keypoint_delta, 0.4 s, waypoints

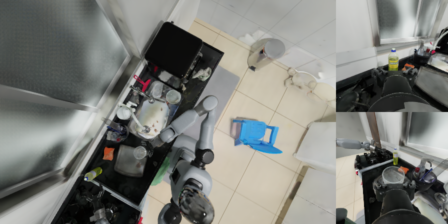R -208 1233 -213, -71 53 -47, -52 6 85, 90. L -584 1285 -474, -40 34 85, 90 0 43, 101. Camera 1572, 0 100 8, 100 0 0

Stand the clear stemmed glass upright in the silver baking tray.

R387535459469514551519502487 L500500500504501502496500498
